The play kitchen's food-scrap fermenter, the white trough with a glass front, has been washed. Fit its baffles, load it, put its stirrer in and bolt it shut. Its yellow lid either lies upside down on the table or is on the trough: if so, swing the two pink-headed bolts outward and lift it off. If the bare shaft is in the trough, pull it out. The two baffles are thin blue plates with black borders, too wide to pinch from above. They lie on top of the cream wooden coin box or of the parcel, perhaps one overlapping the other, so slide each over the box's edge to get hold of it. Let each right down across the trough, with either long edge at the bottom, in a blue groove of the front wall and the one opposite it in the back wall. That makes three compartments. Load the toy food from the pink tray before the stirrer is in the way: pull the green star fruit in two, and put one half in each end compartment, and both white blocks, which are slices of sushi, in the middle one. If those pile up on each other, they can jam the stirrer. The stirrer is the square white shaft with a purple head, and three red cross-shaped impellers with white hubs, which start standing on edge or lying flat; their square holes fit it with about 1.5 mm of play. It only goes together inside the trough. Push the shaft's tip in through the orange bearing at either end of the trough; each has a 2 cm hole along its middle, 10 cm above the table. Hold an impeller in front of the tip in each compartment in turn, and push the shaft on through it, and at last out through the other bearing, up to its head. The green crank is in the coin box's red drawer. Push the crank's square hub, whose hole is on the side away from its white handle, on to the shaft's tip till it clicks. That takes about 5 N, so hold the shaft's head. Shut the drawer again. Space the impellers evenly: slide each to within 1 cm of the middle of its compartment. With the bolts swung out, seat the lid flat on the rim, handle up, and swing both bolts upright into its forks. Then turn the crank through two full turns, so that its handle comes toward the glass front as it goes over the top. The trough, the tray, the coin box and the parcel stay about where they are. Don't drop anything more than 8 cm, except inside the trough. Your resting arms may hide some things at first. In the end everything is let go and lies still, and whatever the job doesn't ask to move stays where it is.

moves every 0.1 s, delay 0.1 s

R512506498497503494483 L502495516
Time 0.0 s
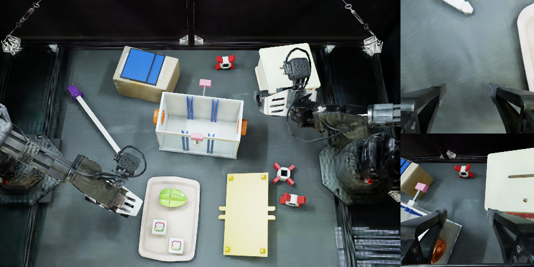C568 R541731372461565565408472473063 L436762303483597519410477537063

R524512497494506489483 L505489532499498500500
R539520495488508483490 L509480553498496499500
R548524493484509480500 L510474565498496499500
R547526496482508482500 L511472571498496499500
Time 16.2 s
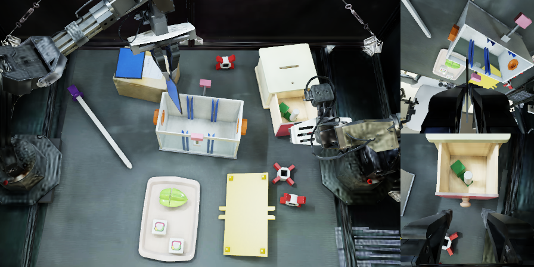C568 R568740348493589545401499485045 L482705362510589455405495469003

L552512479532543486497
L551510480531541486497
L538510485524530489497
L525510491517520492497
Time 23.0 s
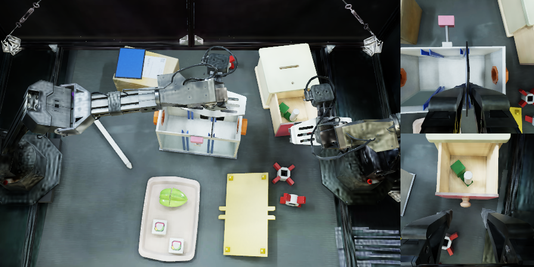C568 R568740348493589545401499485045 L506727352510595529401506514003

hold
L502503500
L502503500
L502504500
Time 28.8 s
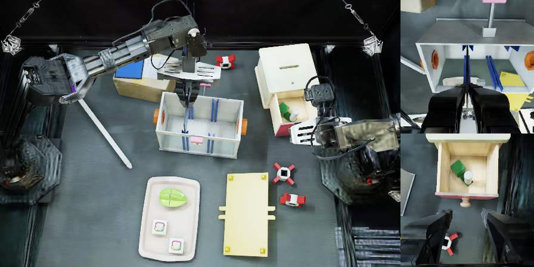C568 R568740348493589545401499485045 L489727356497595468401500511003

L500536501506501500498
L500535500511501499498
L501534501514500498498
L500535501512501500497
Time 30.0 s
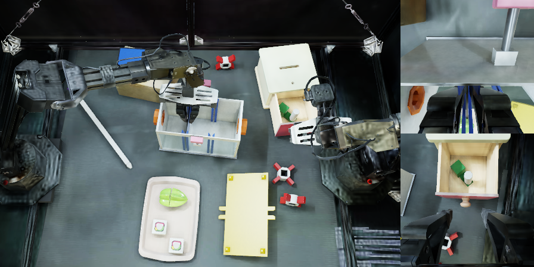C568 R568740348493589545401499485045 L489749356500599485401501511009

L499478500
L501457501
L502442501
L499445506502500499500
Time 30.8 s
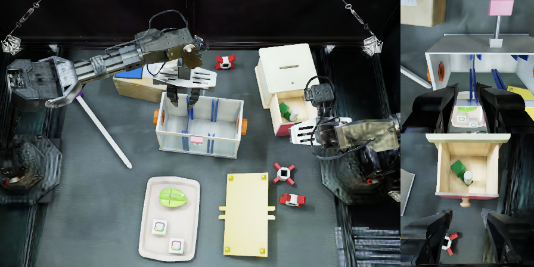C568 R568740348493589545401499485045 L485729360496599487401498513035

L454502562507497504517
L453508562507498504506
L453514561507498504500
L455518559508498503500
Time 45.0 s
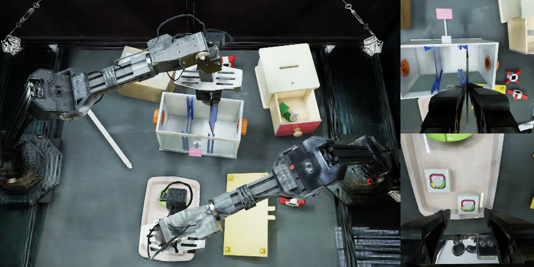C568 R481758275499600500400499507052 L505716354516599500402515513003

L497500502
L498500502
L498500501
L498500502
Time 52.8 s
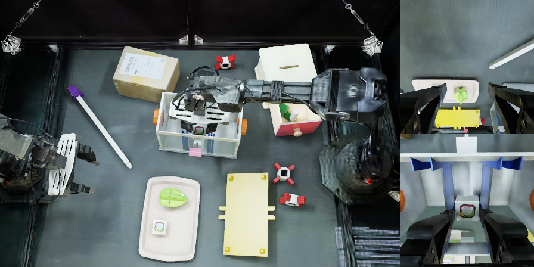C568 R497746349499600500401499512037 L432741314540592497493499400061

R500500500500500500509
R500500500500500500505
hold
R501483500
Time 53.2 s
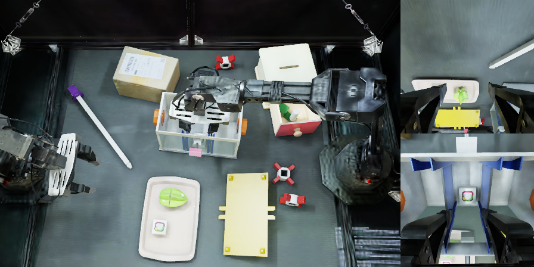C568 R497746349499600500401499512046 L432741314540592497493499400061

R500466500
R496448496
R492435492501500503500
R485439475501499504507
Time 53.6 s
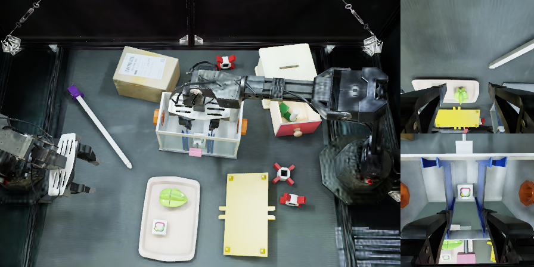C568 R497737349502600499401502512046 L432741314540592497493499400061

R479446459501499504507
R474467442501497503505
R472487436500497502500
R472511436
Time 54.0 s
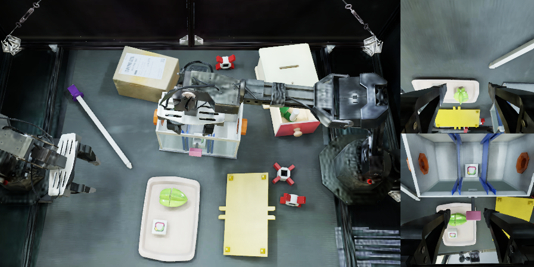C568 R491723336500600500401500512052 L432741314540592497493499400061

R472524437
R472533438500498501500
R472535438
R472536438
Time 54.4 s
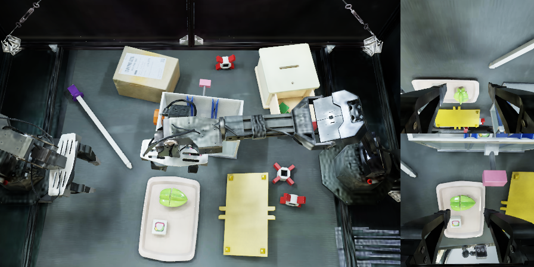C568 R482734315501600499401501511052 L432741314540592497493499400061

R472536438500498503500
R474535441500498503500
R476534444500498503500
R483531461
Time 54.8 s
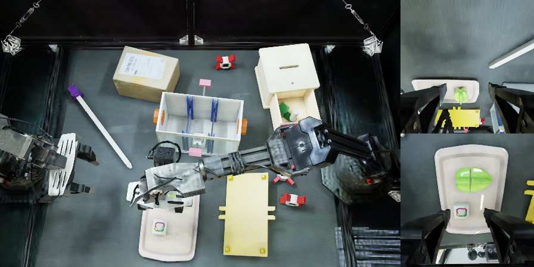C568 R473749295501600500400501509052 L432741314540592497493499400061

R490528477
R493513489
R495501496
R497494496
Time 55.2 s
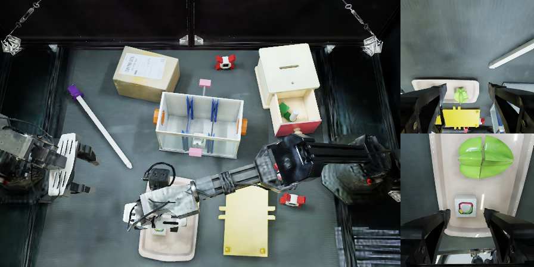C568 R471760287501600500400501508052 L432741314540592497493499400061

R497492496
R498493497
R498493496
R498493497
R498493498
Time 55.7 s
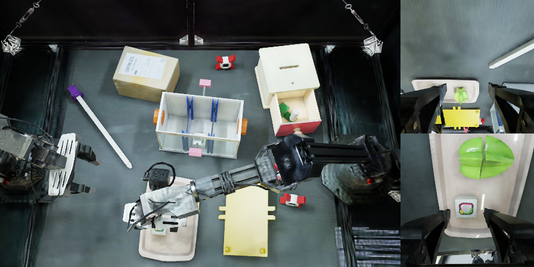C568 R471760288500600500400500508052 L432741314540592497493499400061

R498493498
R499495498
R499495498
R499495498
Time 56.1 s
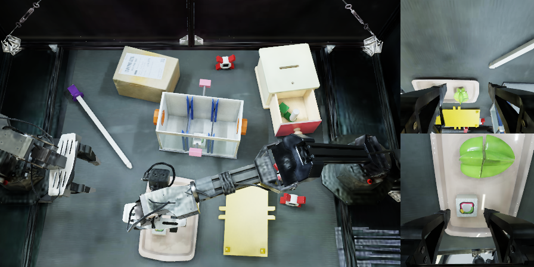C568 R470759287500600500400500508052 L432741314540592497493499400061

R499495499
R499496501
R500498501
hold
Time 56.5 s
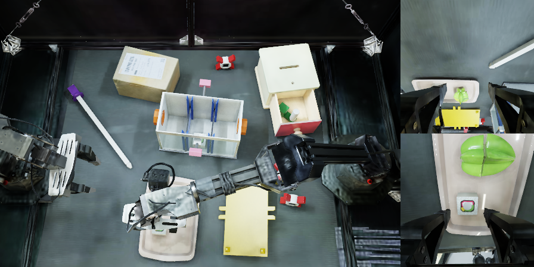C568 R470758287499600500400499508052 L432741314540592497493499400061

hold
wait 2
R500509501
R501517500
R501522500
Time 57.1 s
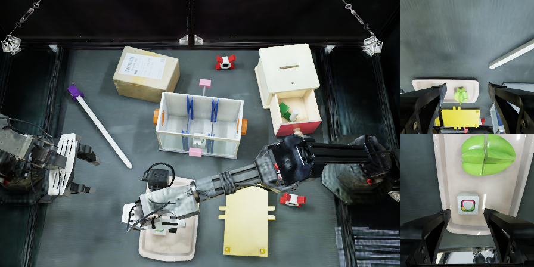C568 R470759287498600499400498508052 L432741314540592497493499400061

R502526501
R503522500
R504518501501499497500 L500499499
R505517501501499496476
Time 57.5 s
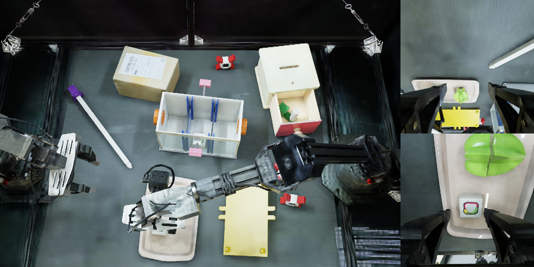C568 R469761286496600499400496508052 L432741314540592497493499400061

R505516501501499496476
R504515500501500497487
R503514500
R502496503
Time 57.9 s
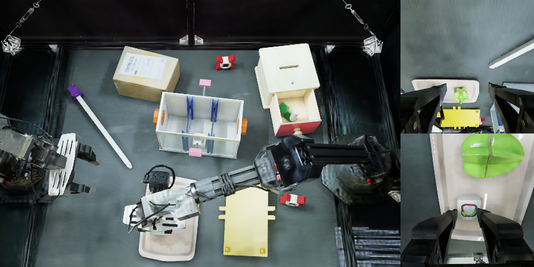C568 R469763287498600499400498508030 L432741314540592497493499400061

R503479504
R503462520502500499500
R502451535
R500442552503501501500
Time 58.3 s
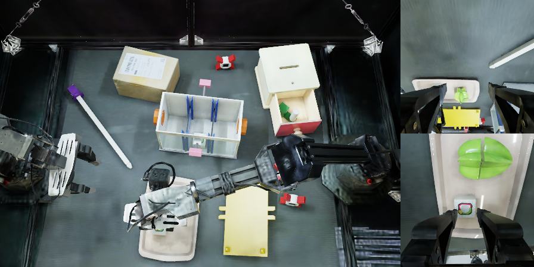C568 R471757289501600501400501507030 L432741314540592497493499400061

R500440563504502502500
R502443566505503501500 L517504497
R503444564504502502500 L535508492
R509449565505502501500 L556512488
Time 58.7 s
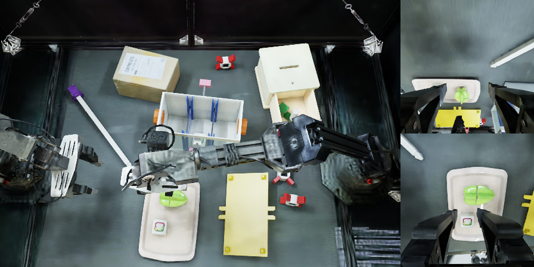C568 R471740309502600506400501508030 L435742313539592497493499400061

R514452567505502501500 L568515487
R525463567505502501500 L572517487
R533472568506502501500 L572518487
R542484566506502501500 L555521491
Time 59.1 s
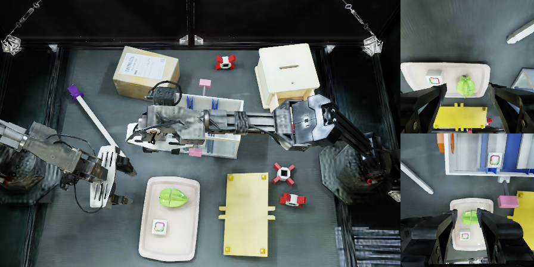C568 R477726332501599511400500509030 L458748308538592497493499400061

R547492564506502500500 L538524495
R545498557505502500500 L519515500
R541503552505502499500 L509504503
R530518535503501499500 L504498503
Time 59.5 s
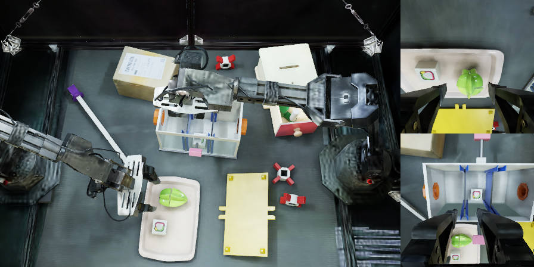C568 R491724353501598518401499511030 L469755305538592496492499400061

R520531523 L503496503
R510540511 L502496503
R506544504 L502496503
R504543502 L501496503
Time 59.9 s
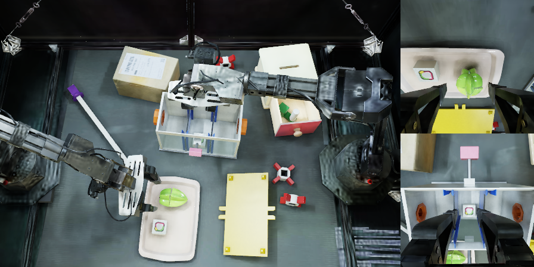C568 R497733360501598520401498511030 L470756305538592497492499400061

R504543503 L501496502
R504532502 L501496501
R504519502 L500497500
R504511502501501498515
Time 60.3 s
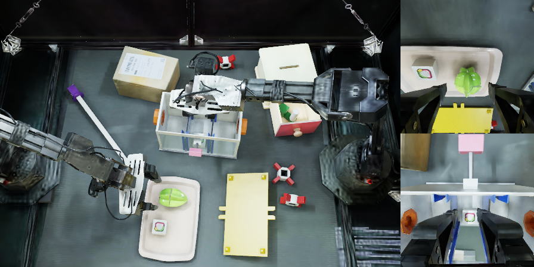C568 R497743361499598520401497511030 L470755306539592497493499400061

R504510502501501498515
R504510501500501497509
R503507500
R502486501
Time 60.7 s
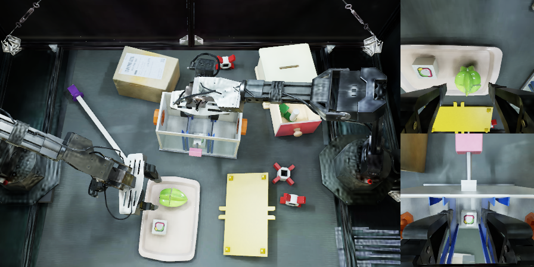C568 R497745361501598520401498511044 L470755306539592497493499400061

R501466501
R500449497504499501500
R500441492509497501500
R505446474523490502519
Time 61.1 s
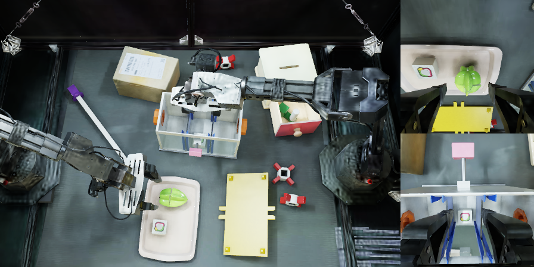C568 R499737361505597522401502512044 L470755306539592497493499400061

R509455457534484503519
R511465444540474510511
R513471443542468516500
R507484447538463521500
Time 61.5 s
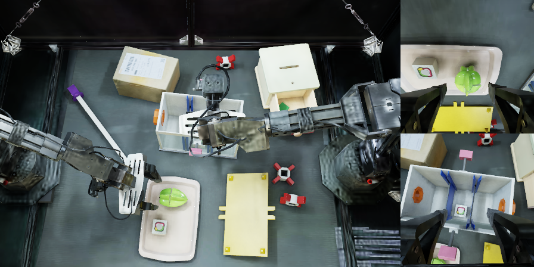C568 R503724346490581558401495491062 L470755306539592497493499400061

R501496448534459522500
R491518450528453520500
R484534450524450516500
R479548450516447505500
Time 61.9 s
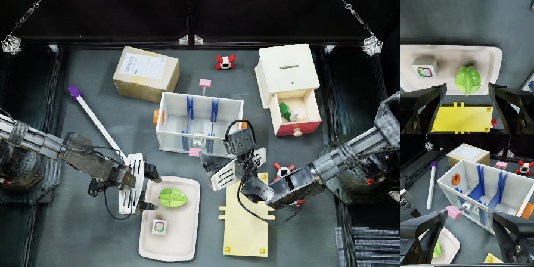C568 R503726328440546565421481441062 L470755306539592497493499400061

R477558449513445494500
R477561453509448482500
R479562459507453475500
R477550475504469480500
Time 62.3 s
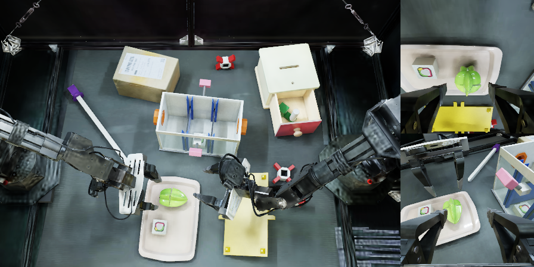C568 R495744310414547521473493404062 L470755306539592497493499400061

R473537487503482488500
R480518494501492495500
R489506498
R494500500
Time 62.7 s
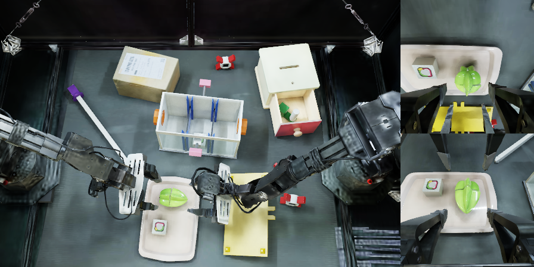C568 R489757305420560504495499400062 L470755306539592497493499400061

R495499501
R496499501
R496498502
R496497502
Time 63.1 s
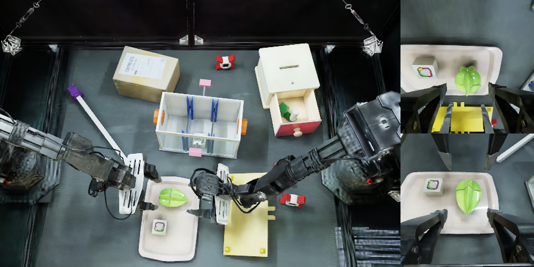C568 R489757305420560503495499400062 L470755306539592497493499400061

R498499501
hold
hold
hold
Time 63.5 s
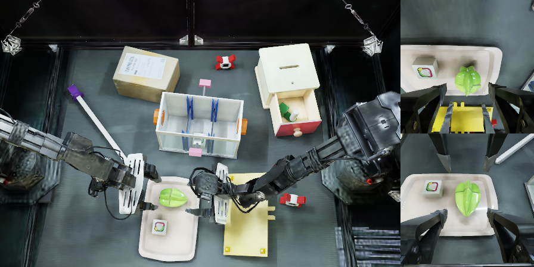C568 R488756305420559504495499400062 L470755306539592497493499400061

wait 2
R490506501501496501500 L503507500500499500500
R480512503501493502500 L506514500501498500500
R476516504501494501500 L508521499501496500500
R476517503501496500500 L509523498501496500500
R484511500 L509522497
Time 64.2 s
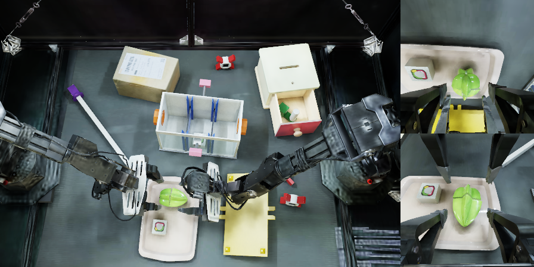C568 R482760306418558500499499400062 L472759307540592499497500400061

R493505498 L510520497500498500500
R498501499 L508512498
L507505498
L505500497
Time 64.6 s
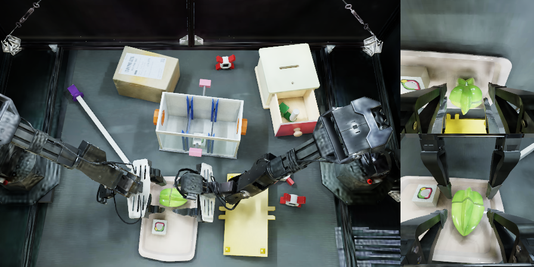C568 R479763306419558499501499400062 L473765307539592500500500400061

L504500498
R500499500500500500460 L505499498500500499460
R500499499500500500460 L504500498500500500460
R500499499500500500460 L504499498500500499460
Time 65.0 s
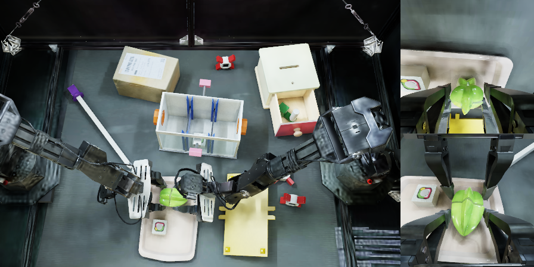C568 R479763306419558499501499400048 L474765306540592500500500400048

R500499499501500500460 L503500499500500499460
R501494499501500500460 L503494499500500499460
R501488499500500500460 L502488499500500500460
R506486499 L497486499
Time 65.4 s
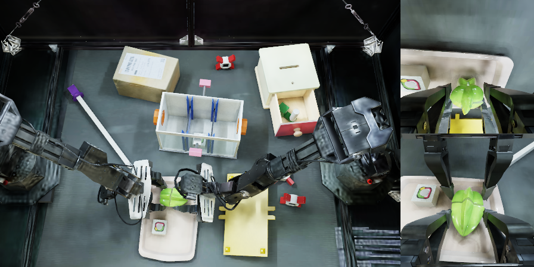C568 R479763306419559499500499400046 L474765306539592500500500400048

R510484499 L490485499
R517488499 L485488499
R522493500 L478493499
R522485502495507508490 L483491506495489501490
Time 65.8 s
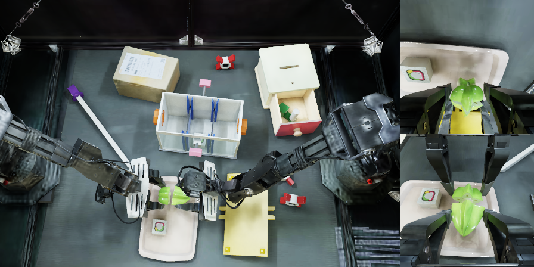C568 R481758306419558499500499400046 L472760306540591500500500400048

R519472505490516517490 L493483514490477500490
R520458510485526526490 L500475525485463500490
R524450514481532530490 L503469532481454500490
R527445517478537530490 L508464533479451498490
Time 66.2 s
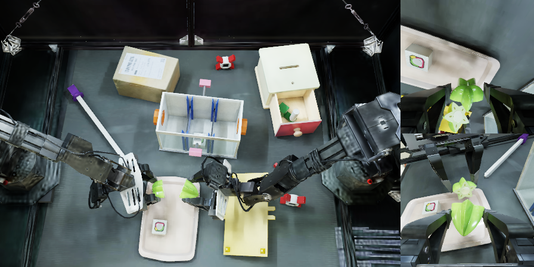C568 R487748309409540513479482404046 L470755311540592501531487406048

R529444520476540528490 L510462533478450498490
R532444521474542522490 L510461533477450498490
R531442521471543519490 L510460533476450497490
R530441520468544512490 L510459533475450497490
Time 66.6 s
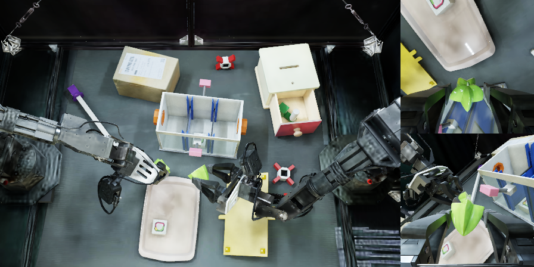C568 R497729316415521549449444435046 L472744322541591501579466449048

R531442521466543506490 L510459533474451496490
R529454522463541500490 L510458533474452496490
R526464523461540496490 L511458534473452496490
R520483530460539494490 L511459534472453496490
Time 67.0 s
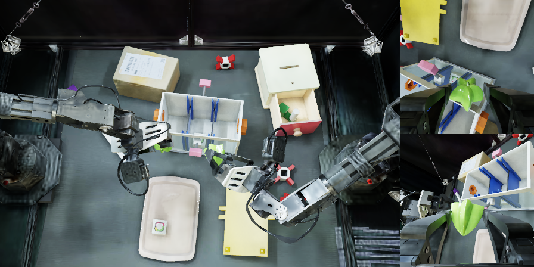C568 R507710323447543573434425496046 L475732333543590499589457516048

R515497533460539494490 L511462534471453495490
R510512534460538497490 L511470535470454495490
R506521534461538500490 L512477535470454495490
R504525534461539504490 L512487534471456495490
